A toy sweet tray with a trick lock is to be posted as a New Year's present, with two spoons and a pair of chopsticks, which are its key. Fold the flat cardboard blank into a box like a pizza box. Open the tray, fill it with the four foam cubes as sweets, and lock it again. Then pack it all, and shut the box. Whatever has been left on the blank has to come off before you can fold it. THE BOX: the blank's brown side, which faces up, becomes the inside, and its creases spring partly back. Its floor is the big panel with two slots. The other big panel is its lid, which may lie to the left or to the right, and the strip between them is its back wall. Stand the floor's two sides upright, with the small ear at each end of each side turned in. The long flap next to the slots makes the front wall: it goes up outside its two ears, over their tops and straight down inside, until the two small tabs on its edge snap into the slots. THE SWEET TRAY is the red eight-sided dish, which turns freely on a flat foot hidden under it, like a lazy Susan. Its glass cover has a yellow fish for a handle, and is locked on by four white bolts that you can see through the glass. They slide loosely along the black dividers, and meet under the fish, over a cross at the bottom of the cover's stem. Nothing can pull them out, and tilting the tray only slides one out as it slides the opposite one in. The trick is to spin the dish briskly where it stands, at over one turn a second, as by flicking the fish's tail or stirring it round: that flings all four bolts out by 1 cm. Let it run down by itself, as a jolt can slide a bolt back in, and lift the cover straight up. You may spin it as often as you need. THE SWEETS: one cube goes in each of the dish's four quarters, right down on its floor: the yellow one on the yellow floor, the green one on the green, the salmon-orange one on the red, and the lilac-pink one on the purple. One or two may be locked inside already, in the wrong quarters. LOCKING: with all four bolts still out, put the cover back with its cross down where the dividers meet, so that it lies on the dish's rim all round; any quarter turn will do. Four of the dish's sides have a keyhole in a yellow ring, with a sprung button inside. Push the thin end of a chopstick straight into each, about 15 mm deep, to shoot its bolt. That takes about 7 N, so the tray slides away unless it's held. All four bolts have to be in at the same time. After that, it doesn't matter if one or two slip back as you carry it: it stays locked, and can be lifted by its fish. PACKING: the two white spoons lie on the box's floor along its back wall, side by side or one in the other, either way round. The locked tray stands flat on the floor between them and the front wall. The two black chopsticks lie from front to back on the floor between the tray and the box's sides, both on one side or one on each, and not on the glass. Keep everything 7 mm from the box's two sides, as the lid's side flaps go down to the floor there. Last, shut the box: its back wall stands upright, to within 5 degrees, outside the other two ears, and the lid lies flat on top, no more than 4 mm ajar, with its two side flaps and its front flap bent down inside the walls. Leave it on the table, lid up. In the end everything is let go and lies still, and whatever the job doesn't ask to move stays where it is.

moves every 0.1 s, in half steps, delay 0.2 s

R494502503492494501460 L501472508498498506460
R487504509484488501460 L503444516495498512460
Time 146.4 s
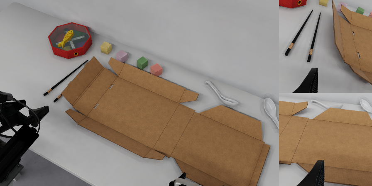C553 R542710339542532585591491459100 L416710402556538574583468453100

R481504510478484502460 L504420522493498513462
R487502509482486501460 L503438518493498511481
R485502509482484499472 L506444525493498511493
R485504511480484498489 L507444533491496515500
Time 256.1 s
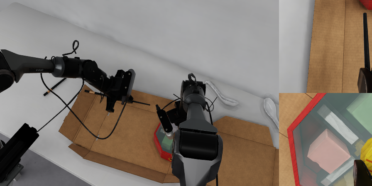C553 R535734385498600500469499595024 L493723413558581505471526408005

L511556469498512506497
L506560476498510504497
L502558478496506504497
L500552480496506504497
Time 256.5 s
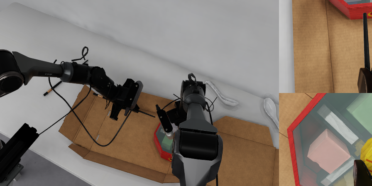C553 R535734385498600500469499595024 L497730407557582500459528413005

L499542482496506504497
L499538482496504504497
L499536482496502504497
L500536480496502506497
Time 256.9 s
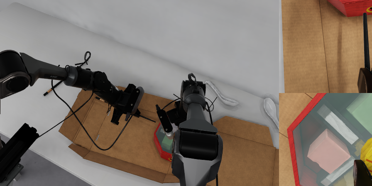C553 R535734385498600500469499595024 L498734407557582499458528414005

L500536480496502506497
L500536480496502506497
L499530482496502504497
L497524484496502504497
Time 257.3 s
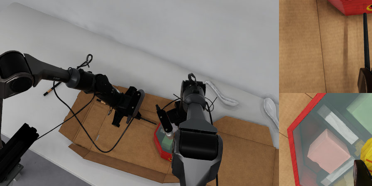C553 R535734385498600500469499595024 L499737406557582499458528414005

L497520484496502504497
L495518484494502503497
L495518484494502503497
L495518484496504504497
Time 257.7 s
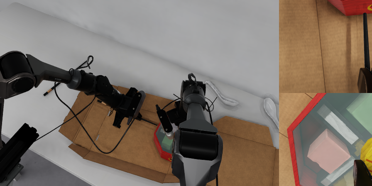C553 R535734385498600500469499595024 L499738406557582499458529414005

L493516485496504504497
L495512488
L497506492
L500502496
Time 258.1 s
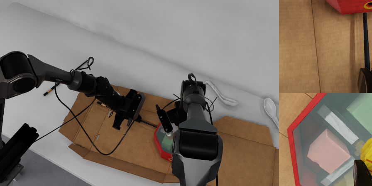C553 R535734385498600500469499595024 L499740405556583498457527414005

hold
hold
hold
hold
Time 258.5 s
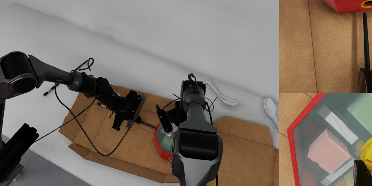C553 R535734385498600500469499595024 L498740405556583497457526414005

hold
L502498498
L502498494
L505498492
L505498492
L507498493
L510498495
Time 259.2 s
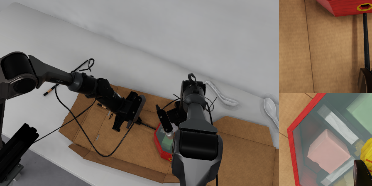C553 R535734385498600500469499595024 L499740403556583496456526414005

L512496497
L516496497
L525494490
L529490484
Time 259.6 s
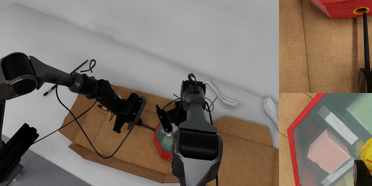C553 R535734385498600500469499595024 L499741402555583496456525414005

L532488481
R494502500 L528490480
R492502499 L530488478499502494497
R492502499 L534488475499504494497
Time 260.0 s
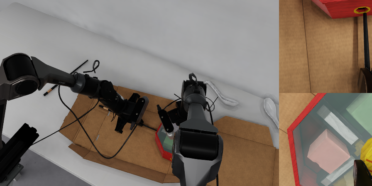C553 R536733385499600500470500595024 L501741402554584497457525413005

R492502499 L536486473499504494497
R490502499 L541484469499504494497
R488502499 L539484467499504494497
R486502499 L537484469499504492497
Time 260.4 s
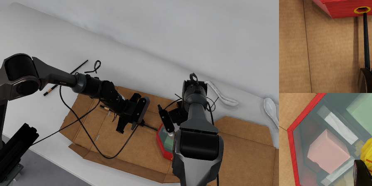C553 R537733385499600500470500595024 L502741402554584497457525413005

R484502499 L535484469499504492497
R482502499 L533484469499504494497
R482502499 L533482469499504494497
R482502499 L531482468499504494497
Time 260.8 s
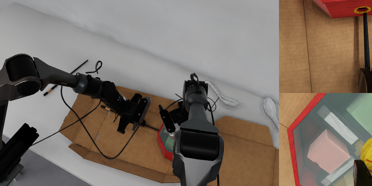C553 R537733385500600500470500595024 L502741402554584497457525413005

R482502501 L533482471499504492497
R480502500 L533482471499504492497
R480502500 L531482470500506494497
R480502500 L531482470499504494497
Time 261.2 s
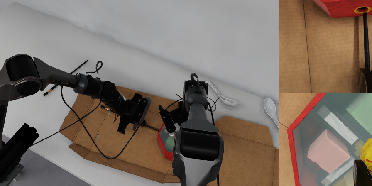C553 R538733384500600499470501595024 L502741402554584497457525413005

R480504500 L531482470499504494497
R480502500 L530482472499504492497
R480502500 L530482472499504492497
R480502500 L530482472501504492497
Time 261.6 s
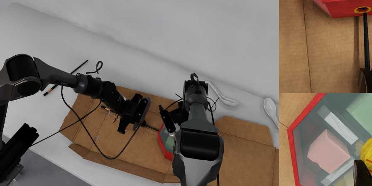C553 R538733384500600499470501595024 L502741402554584497457525413005

R480502500 L530482472499504494497
R480502500 L531482470499504494497
R480504500 L500500500500500500497
R480504500 L500500500
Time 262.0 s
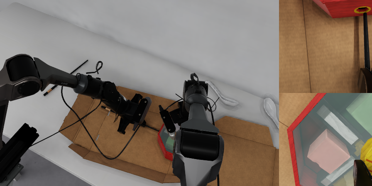C553 R538733384500600499470501595024 L503741402554584497457525413005

R480504500 L502498498
R480502500 L502498496
R480504500 L496496498
R480504500 L492494501
R482502501 L490492501
R484502501 L490486503
R490502499 L490480505
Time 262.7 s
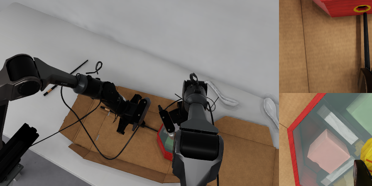C553 R536733384499600499469501595024 L501742402553585497456524413005

R496502500 L490478505
L496478506
R506502499 L502478504
R508502499 L506480502
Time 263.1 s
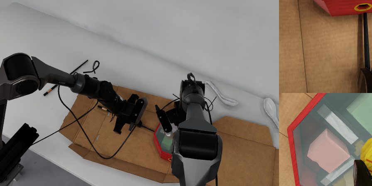C553 R534733385498600499469500595024 L499742402553585496455524414005

R508500499 L506480502
R508500499 L504480502
R508500499 L504480504
R506500499 L506482502
R506500499 L504488502
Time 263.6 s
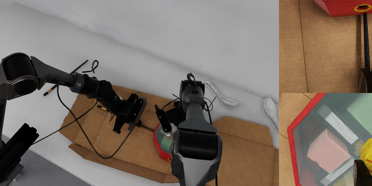C553 R534733385498600499469500595024 L499741402553585496456524414005

R506500499 L504492502
R506500499 L504494502
R506500499
R504500498
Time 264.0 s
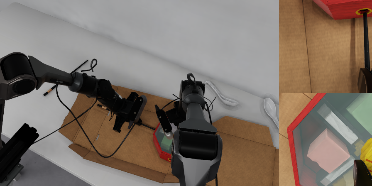C553 R534733385498600499469500595024 L499739402555584497457525413005

L498504500
L498504500
L498504500
L498504500
L498504500
L498504500
L498504500
hold
L498506498
L498510498
L500510496
L503508492
L505508492
L506508495
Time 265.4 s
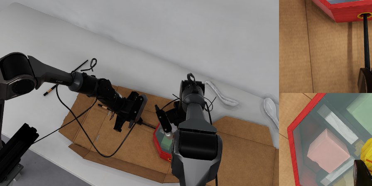C553 R534733385498600500469500595024 L500739402555583497457525413005

L515506489
L521502484500502500497
L526498480
L522498480
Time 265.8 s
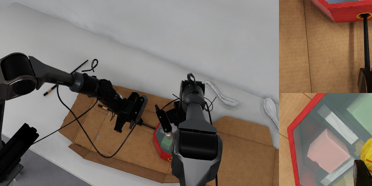C553 R535733385498600500470500595024 L500739402554584497457524413005

L522496478
R494500501 L524496476500506496497
R494500501 L526494472500506496497
R494500501 L529494470498506496497
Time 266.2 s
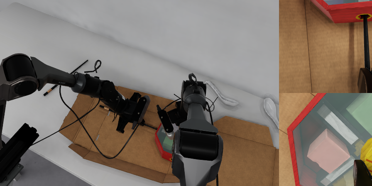C553 R535733385498600500470500595024 L502739401554584497458524413005

R494500501 L529492470498506496497
R496500502 L524492474498506496497
R496500502 L520492476500506496497
R496500502 L520492478500506496497
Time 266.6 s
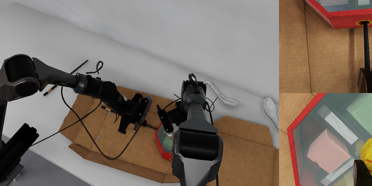C553 R536733385498600500469500595024 L503739401555584497458525413005

R496500502 L520492476500506496497
R496500502 L520492476500506496497
R496500502 L516492479
R496500502 L513492483
R496500502 L513492483
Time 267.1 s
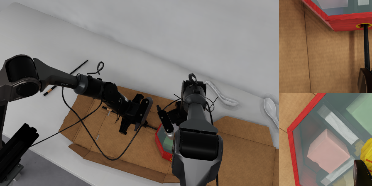C553 R536733385499600500469500595024 L504739400555583497457525413005

R496500502 L513492483
R496500502 L513492483
R496500502 L513492483
R496500502 L513492483
R496500502 L513492483
R496500502 L513492483
R496500502 L513492483
R496500502 L513492483
R496500502 L495496494500502498497
R496500502 L475498506
R496500502 L461502513500502500497
R496500502 L452502520
R496500502 L465502515
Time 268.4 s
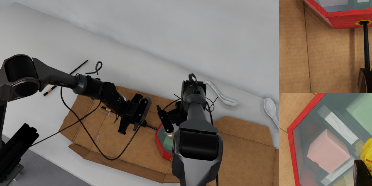C553 R536733385499600500469500595024 L502740401556583498458526413005

L467504511500496504497
R508500501 L465504507500490504497
R510500499500514498490 L466504497501482506497
R508500499500522498490 L471506490503480506497
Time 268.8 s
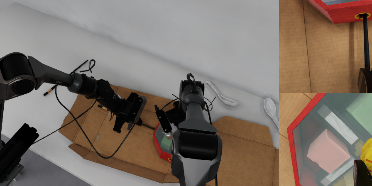C553 R534734385498600500468499595024 L499739401556583497458526413005

R508500499500528500490 L477506488503480506497
R508500497500520500490 L482502497504484504497
R508500497500528500490 L486500501502490502497
R508500495500538500490 L488500503
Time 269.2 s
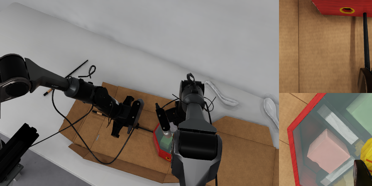C553 R534733385498600500478500598024 L496740399554584503466525409005

R508500495500546500490 L488500503
R508500495500550500490 L488500501
R508500495500552500490 L488500499
R508500495500554500490 L490502495
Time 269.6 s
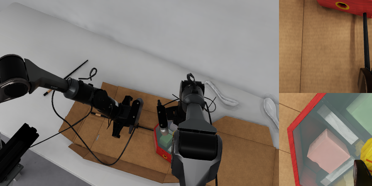C553 R534733385498600500494500600024 L496740400554584506470526408005

R510500495500554500490 L492502495
R513502493500550498490 L493502509
R513502491500548498490 L497500518
R513500491500546498490 L499500516
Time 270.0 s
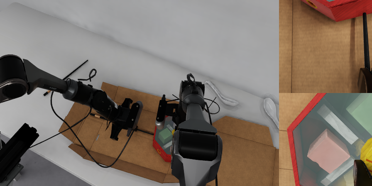C553 R533733385497600501526500597024 L495740396553585503465524410005

R513500491500546498490 L499500514
R513500491500546498490 L499500512
R513500491500548498490 L499500508
R513500491500548498490
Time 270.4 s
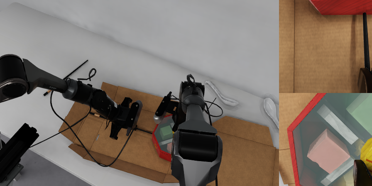C553 R532733385498600501547500588024 L495740398553585504465525410005

R513500491500546500490
R513500491500546500490
R513500491500548498490 L502500496
R513500491500548498490 L502500496
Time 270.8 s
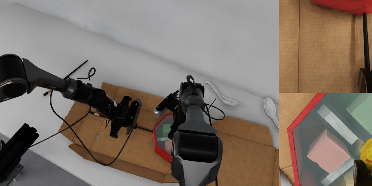C553 R532733384498600502568500573024 L495740399553585505467526409005

R513500491500546498490 L506500495
R513500491500542498490 L513500493
R513500491500532498490 L513500493
R515500493500518498490 L510500495
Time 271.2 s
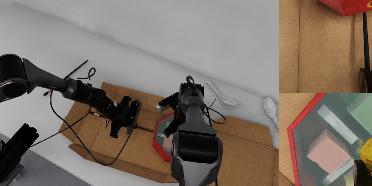C553 R532733384499600502585500553024 L495740399553585505468526409005

R515500493498508498490 L506504497
R515500493 L504506496
R515500493 L504506496
R515500493 L504506496
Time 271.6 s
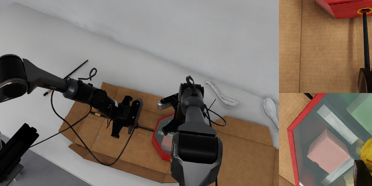C553 R532733384499600502590500543024 L496739399554584505468526409005

R513500493 L502506496
R510500495 L500506496
R510500495 L498504498
R508500495
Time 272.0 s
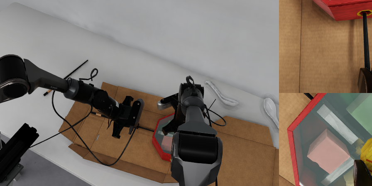C553 R532733384499600502590500543024 L497739399553584505468526409005

R508500495
R508500497
R506500499
R504500500
